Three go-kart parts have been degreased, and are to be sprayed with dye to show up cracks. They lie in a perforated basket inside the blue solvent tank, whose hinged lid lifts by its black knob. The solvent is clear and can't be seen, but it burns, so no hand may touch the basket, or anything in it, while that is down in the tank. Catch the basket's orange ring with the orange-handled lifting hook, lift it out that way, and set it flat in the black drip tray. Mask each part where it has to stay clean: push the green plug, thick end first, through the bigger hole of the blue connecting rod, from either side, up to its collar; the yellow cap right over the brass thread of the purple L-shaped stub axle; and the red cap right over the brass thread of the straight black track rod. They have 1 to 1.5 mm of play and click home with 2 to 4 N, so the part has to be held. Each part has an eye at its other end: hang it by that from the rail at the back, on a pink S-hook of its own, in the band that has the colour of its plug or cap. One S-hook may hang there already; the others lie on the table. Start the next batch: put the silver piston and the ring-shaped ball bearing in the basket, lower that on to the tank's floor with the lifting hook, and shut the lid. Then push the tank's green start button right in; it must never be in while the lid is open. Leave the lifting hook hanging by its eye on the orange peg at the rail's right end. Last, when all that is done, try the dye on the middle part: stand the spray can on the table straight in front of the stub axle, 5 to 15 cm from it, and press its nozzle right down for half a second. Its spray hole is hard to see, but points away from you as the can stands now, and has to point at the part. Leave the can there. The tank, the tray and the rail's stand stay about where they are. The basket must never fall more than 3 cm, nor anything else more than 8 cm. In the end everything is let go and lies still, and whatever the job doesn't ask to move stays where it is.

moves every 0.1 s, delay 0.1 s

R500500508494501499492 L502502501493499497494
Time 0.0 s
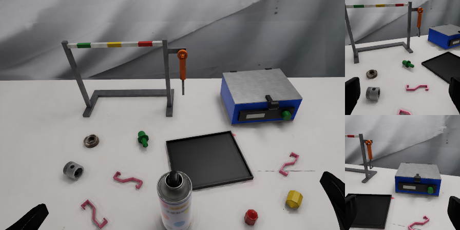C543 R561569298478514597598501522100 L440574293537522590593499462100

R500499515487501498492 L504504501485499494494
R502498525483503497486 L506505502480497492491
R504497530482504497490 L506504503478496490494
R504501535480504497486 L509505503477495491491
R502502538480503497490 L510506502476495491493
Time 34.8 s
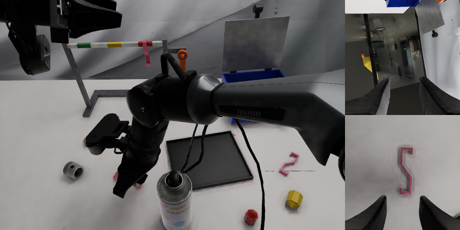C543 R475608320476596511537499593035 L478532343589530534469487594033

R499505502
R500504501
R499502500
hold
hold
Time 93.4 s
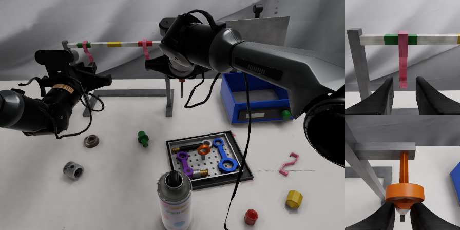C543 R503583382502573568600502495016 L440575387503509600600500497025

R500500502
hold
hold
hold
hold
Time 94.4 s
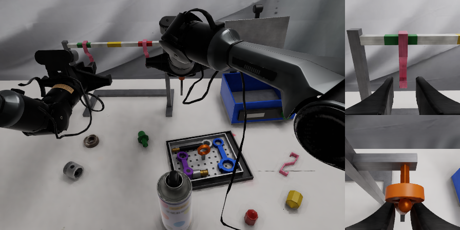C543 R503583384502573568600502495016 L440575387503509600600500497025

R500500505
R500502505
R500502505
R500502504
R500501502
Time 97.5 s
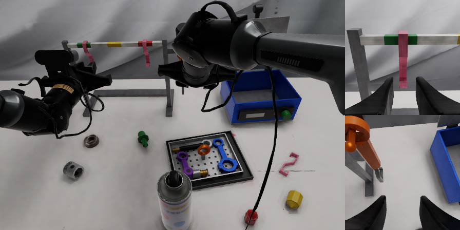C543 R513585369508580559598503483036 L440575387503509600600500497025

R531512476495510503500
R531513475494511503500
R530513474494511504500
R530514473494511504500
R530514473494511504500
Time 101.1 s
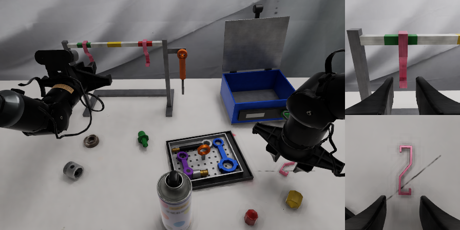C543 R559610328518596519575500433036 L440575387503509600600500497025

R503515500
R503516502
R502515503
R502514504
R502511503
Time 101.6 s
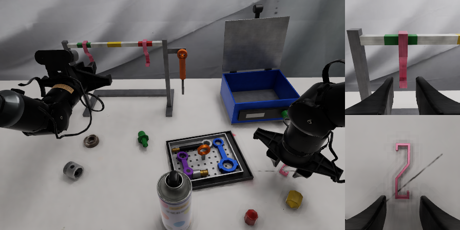C543 R560615327516597519574501433036 L440575387503509600600500497025

R503510503
R503511503
R503512503
R502512502
R502509502
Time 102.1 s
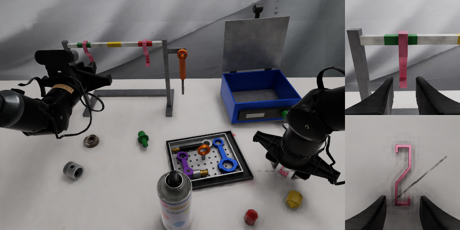C543 R561618328517597519574501433036 L440575387503509600600500497025

R501506501
R501504501
R501504501
R501504501500500499473
R501504501500500499473
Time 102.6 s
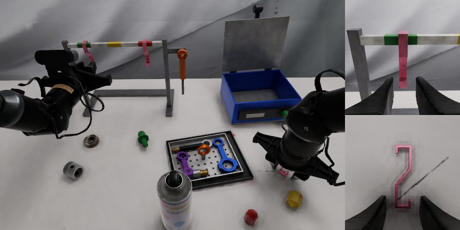C543 R561619328517597519574501433023 L440575387503509600600500497025

R501503500500500499486
R500503500499499499493
R500502499499499500493
R500502499499499500493
R500502499
R500502499
R500502499
hold
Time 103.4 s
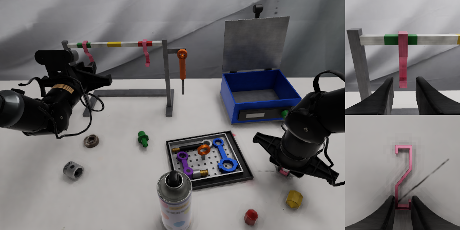C543 R561619329517596520574501433017 L440575387503509600600500497025

hold
hold
hold
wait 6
R499490499 L506501496500503507500
R499478499 L512503492501506514500
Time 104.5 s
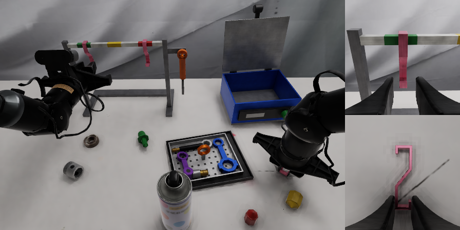C543 R561619329517596520575500434017 L440575387503509600600501497025

R491471503501495501490 L517505488501508519500
R483464508502491501490 L521505487503510522500
R472465514504484503490 L522504487504510523500
R464469516505479503490 L522502487505511523500
R461473517505476504490 L522502486505511523500
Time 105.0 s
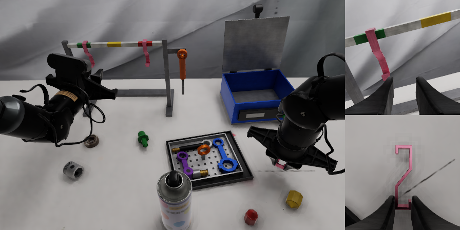C543 R556613330514597520582500443017 L446578383512509599596525486025

R460474517505476504490 L521503486505510523500
R460474517505476504490 L521503486506510522500
R459475516505476504490 L521503486506510522500
R459476515504475504490 L522503486506511522500
R459476515504475504490 L522503486507511522500
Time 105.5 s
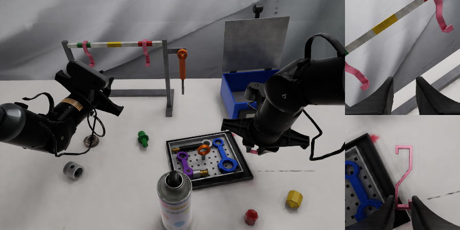C543 R539606337500597526597506478017 L455579377524509597578557475025

R459476515504475504490 L522504485507511521500
R459476515504475504490 L522504485508511521500
R459475515504475504490 L522504485508511521500
R459475514504475504490 L521504485508512521500
R459474513504475504490 L521504485509512520500
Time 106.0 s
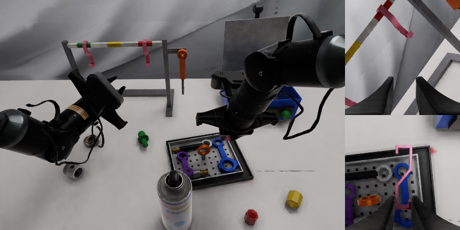C543 R525601342488596526599510509017 L463581372535509593556577471025

R459474513505475505490 L522504485509512520500
R458473512505475505490 L522504485510512520500
R458473512504475505490 L522505485510512520500
R458472512504475504490 L522505484510512519505
R459472511504475504490 L521506484510512518505
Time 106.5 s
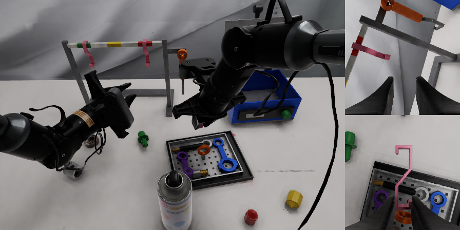C543 R508596348474594522588514546017 L473583366549510586525594475027

R471476506503483504490 L515505489507508513500
R474477504503485504490 L515505489507508513500
R475477504503486504490 L516505488508509513500
R478478504503488504490 L513506490506508511500
R485480501503492503490 L514506489507508511500
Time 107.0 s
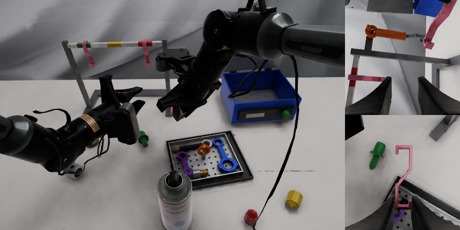C543 R498593352467593516575515565017 L479584361558511581504599484029

R492482499502496503490 L513506489506508510500
R494483498502498502490 L513506490506508510500
R495483498502499502490 L510507492504506507500
R495483499502500503490 L509506493504505506500
R495483499503500503490 L508506493504505506500
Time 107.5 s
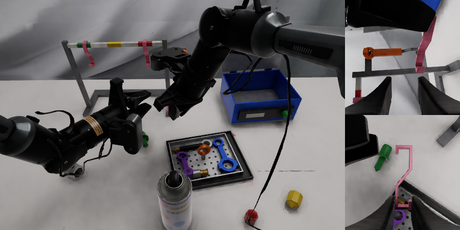C543 R497593352466593515573515567017 L483584358563511577492599492029

R495484499503500502490 L508507493504505507500
R496486500 L509508493504505507500
R498491500 L509508493503505506500
R501496500 L506508495502504504500
L504507497500502503500
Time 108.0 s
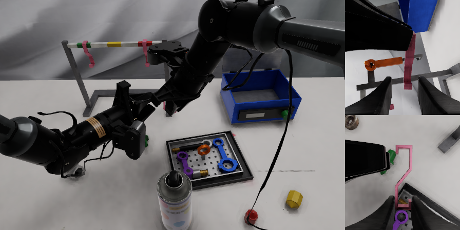C543 R495589351464592517572515568017 L486585356566512574484599498029

L502506498
R501502500 L502506499
R501502500 L501506499
R501502500 L501506499
R501502500 L500505499
L500505499
L500504500
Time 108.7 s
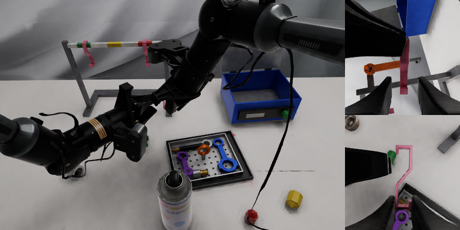C543 R495588351464592518572515568017 L487586356567512573483598499029

L500503500
hold
hold
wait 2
L503499506
L506498510501500501500
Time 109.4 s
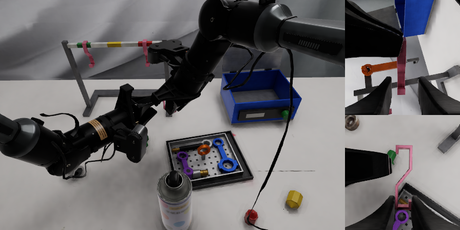C543 R495588351464592517572515568017 L487587356567514573482598498029

L506497510
L506496510
L506497510
L507497510
L505497507
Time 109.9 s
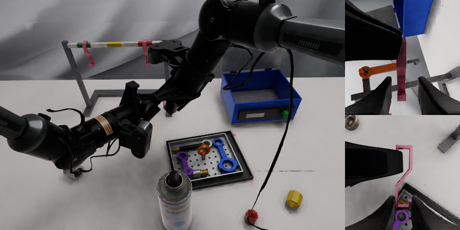C543 R495588351464592518572515568017 L490587359567514572480598499029

L505497507
L505498508
L506498509
L504497508
L502496506
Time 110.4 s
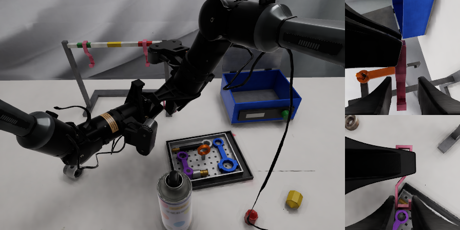C543 R495588351464592518572515568017 L491588361568515572480598499029

L501496504
L500496503
L500496503
L500497503500499499471
L500498502500499499471
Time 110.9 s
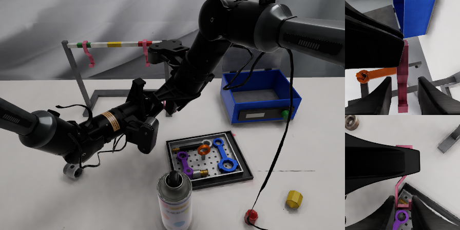C543 R495588351464592518572515568017 L492587362567514572480598499022

L500499501500499499485
L500500500500499500491
L500500500500500500491
L500500500500500500491
hold
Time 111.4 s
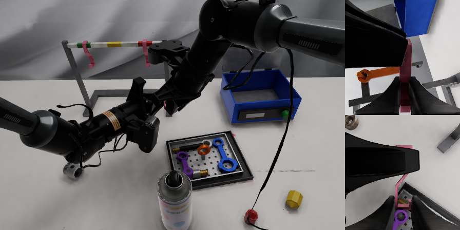C543 R496589351465592518572515568017 L492587362567514573481598499009

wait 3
R500500500499500501518
R500500500499500500518
R500500500500500500513
hold
hold
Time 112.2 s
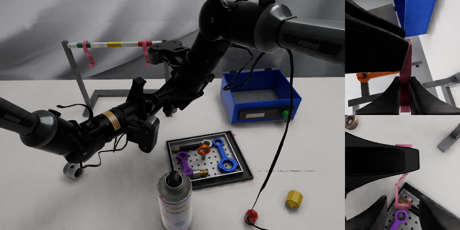C543 R496589351465592517572515568034 L492587362567514573481598499009

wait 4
R504490499
R509480497
R519485493499505499495
R527492490500511497495
R532509488500515495490 L495498504498498494491
R533522488500517494493 L491496507496495489491
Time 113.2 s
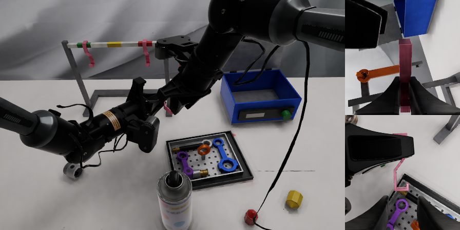C543 R501586348467593517576515563028 L492587362567514573481598499009

R527522492501515495500 L491495508496495488491
R527522493501515495500 L489492509496494486491
R528522493502516495500 L488492510496493484491
R526520493502514495500 L489492509496494485491
R527522493502515495500 L489492509496494485491
